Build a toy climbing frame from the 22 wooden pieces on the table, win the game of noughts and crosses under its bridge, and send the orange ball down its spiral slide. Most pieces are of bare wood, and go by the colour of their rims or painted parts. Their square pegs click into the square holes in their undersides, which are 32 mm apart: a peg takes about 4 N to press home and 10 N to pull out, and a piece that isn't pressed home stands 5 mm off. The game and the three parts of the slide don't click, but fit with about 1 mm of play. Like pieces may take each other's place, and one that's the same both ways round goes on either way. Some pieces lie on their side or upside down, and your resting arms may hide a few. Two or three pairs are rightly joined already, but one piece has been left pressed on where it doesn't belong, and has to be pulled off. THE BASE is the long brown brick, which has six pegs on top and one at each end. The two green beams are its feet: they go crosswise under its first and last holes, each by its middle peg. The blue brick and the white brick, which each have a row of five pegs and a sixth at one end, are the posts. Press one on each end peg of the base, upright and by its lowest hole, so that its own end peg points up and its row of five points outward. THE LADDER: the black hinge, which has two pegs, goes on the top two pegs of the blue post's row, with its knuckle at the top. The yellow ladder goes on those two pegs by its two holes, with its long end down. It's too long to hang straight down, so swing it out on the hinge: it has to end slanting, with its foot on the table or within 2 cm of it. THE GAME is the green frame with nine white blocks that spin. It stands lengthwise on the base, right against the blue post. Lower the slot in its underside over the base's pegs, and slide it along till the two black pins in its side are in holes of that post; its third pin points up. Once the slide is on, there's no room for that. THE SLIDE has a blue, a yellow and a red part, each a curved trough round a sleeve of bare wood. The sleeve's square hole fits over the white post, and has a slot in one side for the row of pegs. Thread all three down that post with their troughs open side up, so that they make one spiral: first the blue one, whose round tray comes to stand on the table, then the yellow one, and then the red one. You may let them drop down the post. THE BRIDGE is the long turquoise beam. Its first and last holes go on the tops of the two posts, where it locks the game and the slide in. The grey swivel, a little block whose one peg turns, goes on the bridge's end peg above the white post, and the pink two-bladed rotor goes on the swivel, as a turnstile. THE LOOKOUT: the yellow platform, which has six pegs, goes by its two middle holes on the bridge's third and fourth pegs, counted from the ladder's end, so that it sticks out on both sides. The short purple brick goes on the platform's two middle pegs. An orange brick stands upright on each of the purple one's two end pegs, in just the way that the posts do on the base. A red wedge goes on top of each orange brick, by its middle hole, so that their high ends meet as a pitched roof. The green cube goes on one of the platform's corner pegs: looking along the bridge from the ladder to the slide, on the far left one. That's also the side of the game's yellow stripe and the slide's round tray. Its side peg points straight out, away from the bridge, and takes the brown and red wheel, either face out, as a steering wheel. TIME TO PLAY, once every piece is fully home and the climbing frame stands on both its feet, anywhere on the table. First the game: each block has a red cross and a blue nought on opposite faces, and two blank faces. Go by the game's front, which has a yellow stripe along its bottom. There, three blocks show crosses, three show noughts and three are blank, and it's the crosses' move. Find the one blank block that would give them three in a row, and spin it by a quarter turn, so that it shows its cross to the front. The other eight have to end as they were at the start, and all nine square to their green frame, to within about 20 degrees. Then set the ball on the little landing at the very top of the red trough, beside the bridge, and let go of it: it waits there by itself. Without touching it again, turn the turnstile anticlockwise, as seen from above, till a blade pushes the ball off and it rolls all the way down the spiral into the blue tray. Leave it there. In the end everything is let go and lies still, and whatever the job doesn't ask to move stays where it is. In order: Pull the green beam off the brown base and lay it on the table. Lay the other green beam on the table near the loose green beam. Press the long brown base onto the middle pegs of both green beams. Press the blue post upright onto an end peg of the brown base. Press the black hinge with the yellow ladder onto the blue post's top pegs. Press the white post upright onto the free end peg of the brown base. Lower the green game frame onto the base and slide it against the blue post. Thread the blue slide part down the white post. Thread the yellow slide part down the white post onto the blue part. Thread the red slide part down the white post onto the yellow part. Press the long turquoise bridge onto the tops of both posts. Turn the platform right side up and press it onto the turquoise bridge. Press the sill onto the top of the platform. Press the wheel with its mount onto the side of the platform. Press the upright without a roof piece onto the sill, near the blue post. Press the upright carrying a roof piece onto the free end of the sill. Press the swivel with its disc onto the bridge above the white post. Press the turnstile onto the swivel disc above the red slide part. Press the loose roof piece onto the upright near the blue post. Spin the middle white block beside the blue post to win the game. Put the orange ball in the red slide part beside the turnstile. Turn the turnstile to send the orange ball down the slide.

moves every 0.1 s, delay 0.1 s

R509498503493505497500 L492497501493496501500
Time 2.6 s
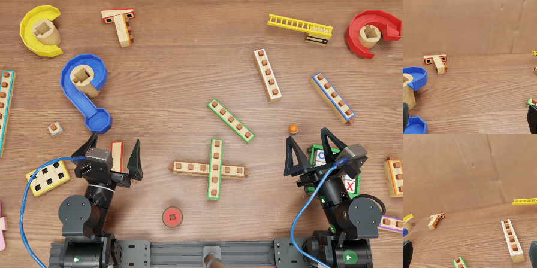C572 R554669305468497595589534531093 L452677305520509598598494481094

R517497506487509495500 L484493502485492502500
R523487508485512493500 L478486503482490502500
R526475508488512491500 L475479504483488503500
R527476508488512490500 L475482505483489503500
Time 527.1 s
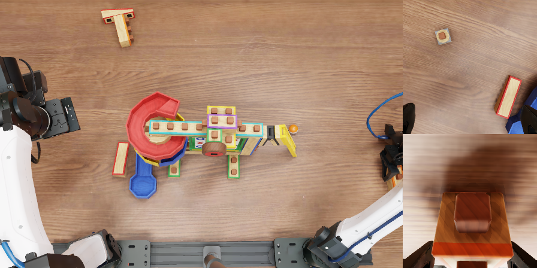C572 R628722289501586448600501504056 L418674311492595529595499531083

R501502498
hold
hold
hold
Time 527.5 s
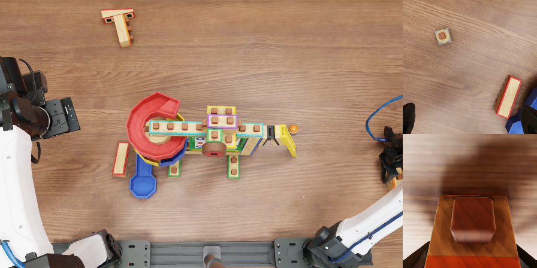C572 R629723288501586448600501504056 L418674311492595529595499531083

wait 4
R501499501500501499460
R501499501500501499460
R501499501500501500466
R500499501500501500470
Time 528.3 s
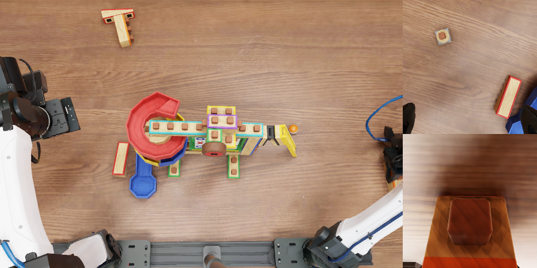C572 R629723288502586448600501505031 L418674311492595529595499531083

R501499501500501500470
R501499501500501500470
hold
hold
R501499502
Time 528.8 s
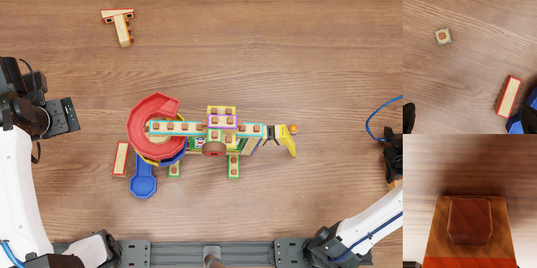C572 R629723288501585448600501505031 L418674311492595529595499531083

R501500502
hold
hold
hold
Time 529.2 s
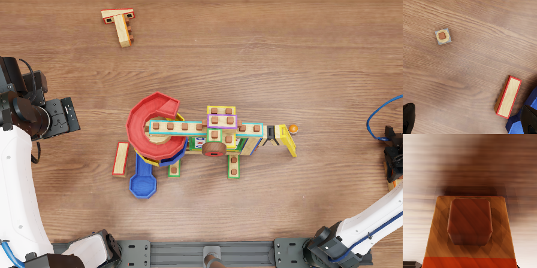C572 R629723288502585448600501504031 L418674311492595529595499531083

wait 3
R501486504502500499490 L508499504500506500500
R503471507504499498490 L516497507500513500500
R505466510506499497490 L518496508500516500500
R496465519510496499490 L521495510500519500500
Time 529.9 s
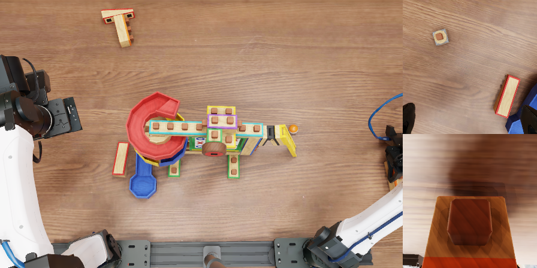C572 R629720288500585447600502504031 L420674311493595529596499527083

R484467526513494503490 L523493511500520499500
R476470528514492507490 L524493511500521499500
R469471532516489509490 L525492511501522499500
R467471532518487510490 L527492511501523498500
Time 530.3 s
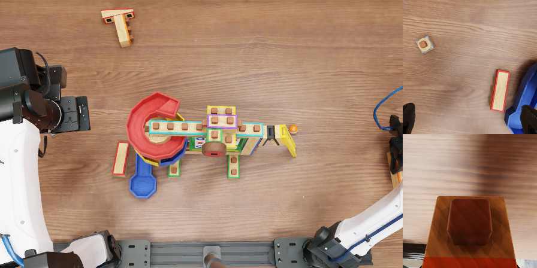C572 R626713292499588452600504505031 L426673314498596529599499512083

R470474528517488510490 L525492510501521498500
R468473526516488510490 L525492509501522498500
R465472526516487511490 L526492508501522498500
R467473524516488510490 L524493507502520498500
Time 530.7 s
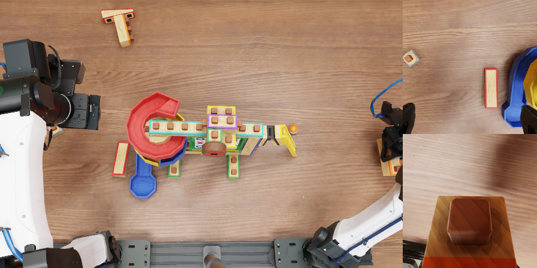C572 R616706300493593465598514516031 L433671316505596528600497491083

R466471525517487510490 L525493507502521498500
R463470523517487511490 L527492506502522498500
R466472521516487510490 L525492506502520498500
R464470520517487511490 L526492505502520498500
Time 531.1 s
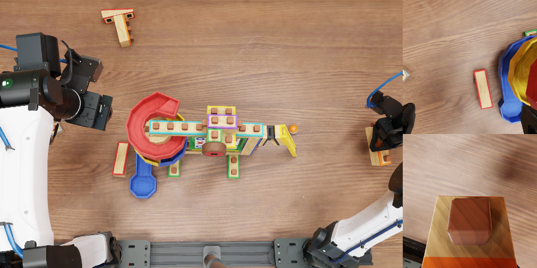C572 R606700306485596475594522528031 L440670318512595528596496472083

R462468518518487511490 L527492505502521498500
R464470517517487510490 L526493504502520497500
R462468516518487511490 L526493503502521497500
R459467514518486512490 L528492502502522497500
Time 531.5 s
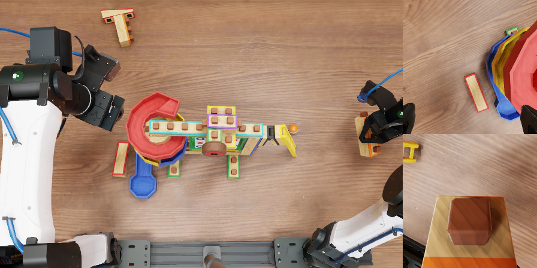C572 R597693310478596484588527540031 L447668319518595526590495456083

R462469513517487511490 L526492503502520497500
R461467512518486511490 L527492502502521497460
R459466510518486511490 L528492501502522497460
R462468508517487510490 L527492501503520497469
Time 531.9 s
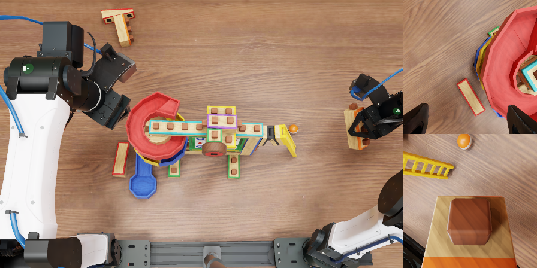C572 R587686312469595493580531552031 L454666319523595522580494440054

R460467507518486511490 L528492500503520496487
R458466506518486512490 L529491498503521496494
R462468505516487511490 L526492499502520496500
R460467503517486512490 L528492498503521496500
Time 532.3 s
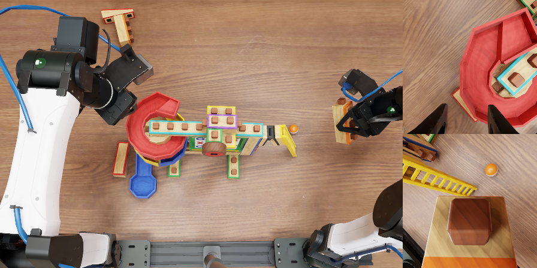C572 R577679313460592499571531563031 L461665319529594519568494427032

R458467500518485513490 L530492497503523496500
R463471499516487512490 L527492496503520496500
R459472496516486513490 L528491496503521495500
R455474493516484515490 L531491494503523495500
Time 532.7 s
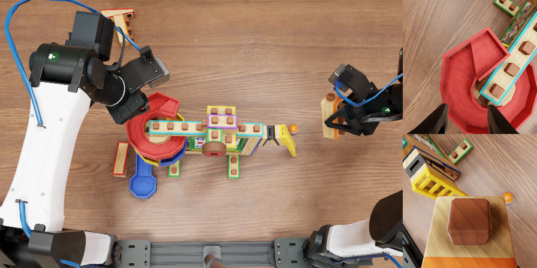C572 R567672314451587505560530574031 L468663318534593516553495415032

R463480492513487513490 L526492496503519495500
R462479490513486514490 L528492494503520495500
R459478489514485515490 L530491492503523494500
R454476489518482517490 L536489489504526493500
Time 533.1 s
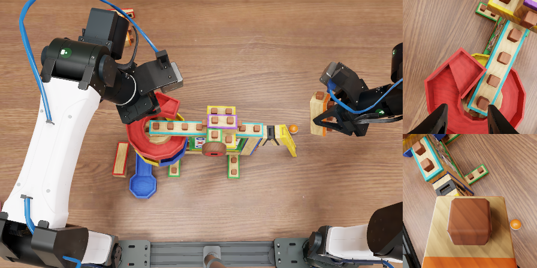C572 R558666313441580508548527584031 L476661317539591511537496407032

R454476491520481517490 L536489488504527493500
R456482492520480518490 L535488487504527492500
R457489494520480518490 L534488488504527492500
R459497494518480518490 L530500492503519493500
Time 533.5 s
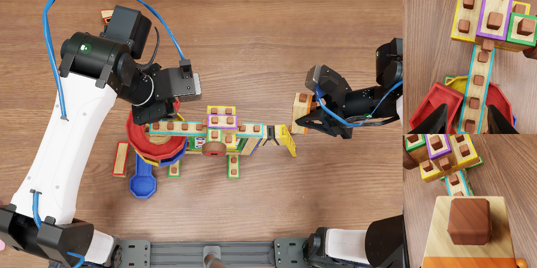C572 R546662311429570508529519594031 L485658313545589503513497401032

R461500493516481518490 L525510496503512494500
R470498493512485514490 L517512496500506496500
R473497493511488513490 L509508494498504497500
R475499494511489512490 L507501495499503497500
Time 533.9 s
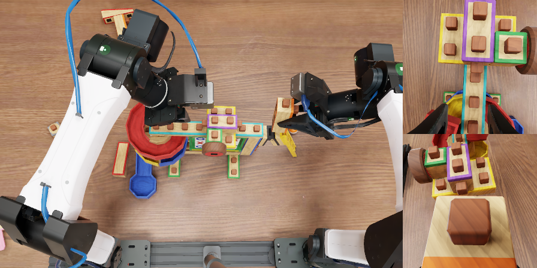C572 R538663311421561505513510599031 L491661312548588500502499400032

R476500492509490511490 L506500496500503497500
R482498491507492509490 L506499496500503497500
R484497493504495507490 L506499495500503497500
R484497494503497505490 L506499495500503497500
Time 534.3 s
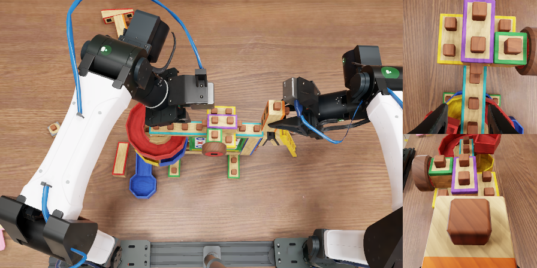C572 R533664311416555503505502600031 L491661312548588500502499400032

R483498494502497505490 L504499496500503498500
R484498492500499504490 L503498497
R484497492499499504490 L501498498
R485496492499499504490 L501498499
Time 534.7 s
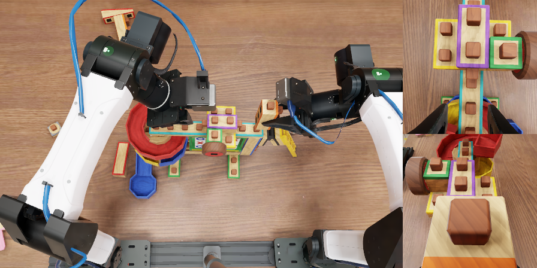C572 R529665312416554503503500600031 L493662311549587498499498400032

R488495491499499504490
R491495491499499504490
R493495491500499504490
R493495491501499503490
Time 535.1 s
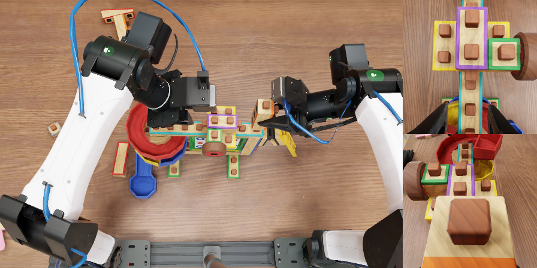C572 R528665312416554502504502600031 L493661311550587498499498400032

R493495491502498503490
R493495491502498503490
R495495493501499503490
R497497496
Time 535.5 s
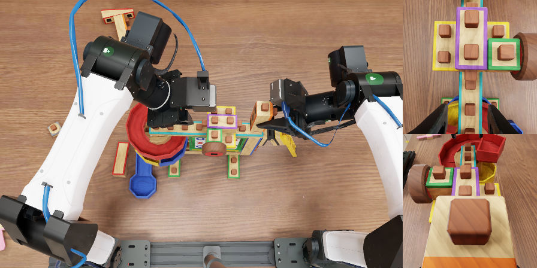C572 R527664311416554502503501600031 L493661311550587498499498400032

R498499498
hold
hold
hold
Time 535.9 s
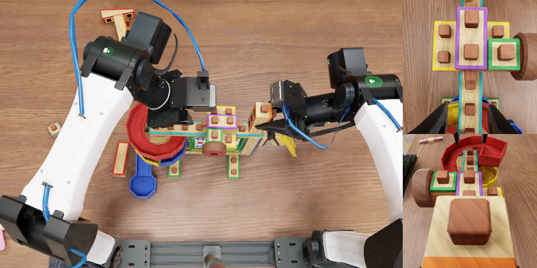C572 R526664310414552502503501600031 L493661311550587498499498400032

hold
L505508499
L509514499
L508516497
L505518498497498501500
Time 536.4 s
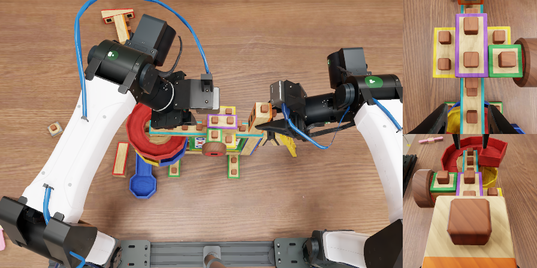C572 R526664310414552502503501600031 L495662311551586499497501400032

L504518499497497501500
L504517499498498501500
L502513498498498501500
L502511499498498501500
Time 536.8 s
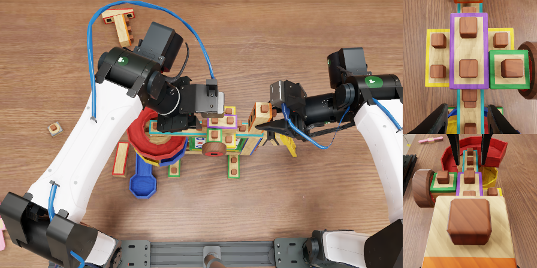C572 R526664310414552502503501600031 L497667311551586498496500400032

L502510500498497501500
L503512500498497501500
L502513499498498502500
L502514499498498502500
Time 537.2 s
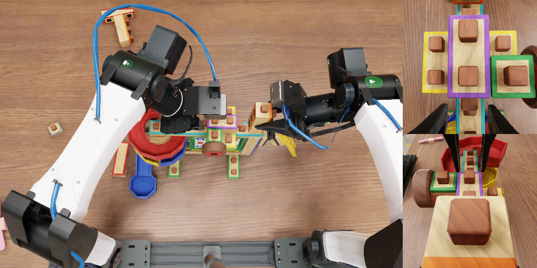C572 R526664310414552502503501600031 L499669311551586498497500400032

L501511500498498502500
L499509500498497502500
L498507500498497502500
L498508500498498502500
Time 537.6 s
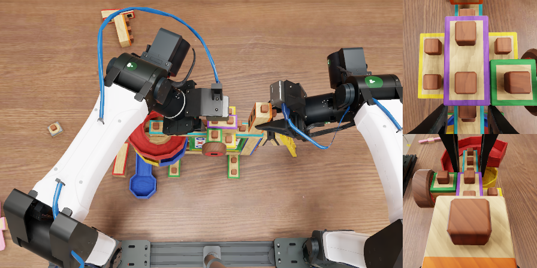C572 R526664310414552502503501600031 L500670310551586498497500400032

L498507500
L498507500
L498506500
L499505501
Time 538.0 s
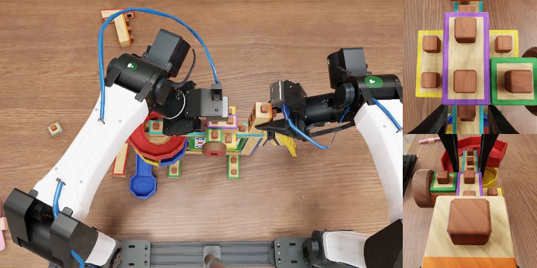C572 R526664310414552502503501600031 L499671310550586498497499400032

L500503501
L500502501
hold
hold
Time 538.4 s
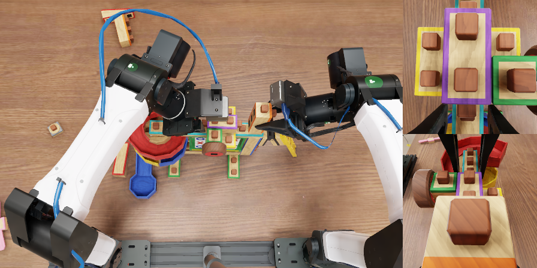C572 R526664310414552502503501600031 L499671310550587498498499400032

hold
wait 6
L500500500500500500468
L500500500500500500468
L500500500500500500488
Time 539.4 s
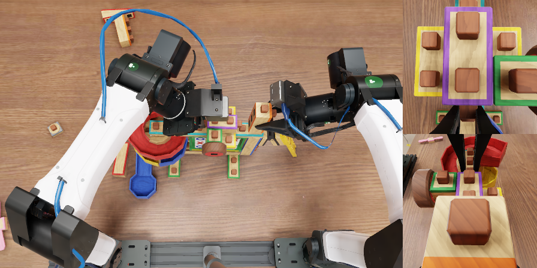C572 R526664310414552502503501600031 L499672310550587498498498400013

L500500500500500500488
L500500500500500500488
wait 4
R497499500500499501490
R493499500
R491500500
R490500499500500501490
R493499498
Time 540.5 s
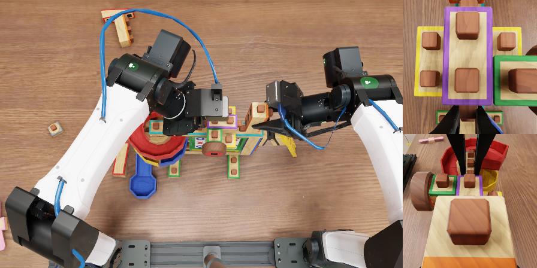C572 R524664310414551502501499600031 L499672310549587498498499400013

R496499498
hold
hold
hold
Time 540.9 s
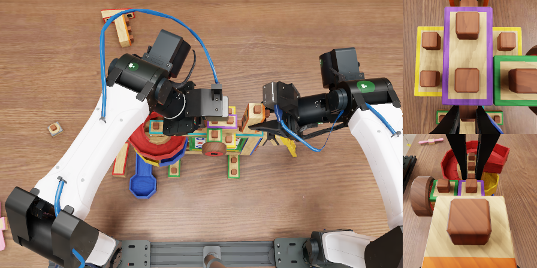C572 R523664310414551502502499600031 L499672310549587498498499400013

hold
hold
R499500500
hold
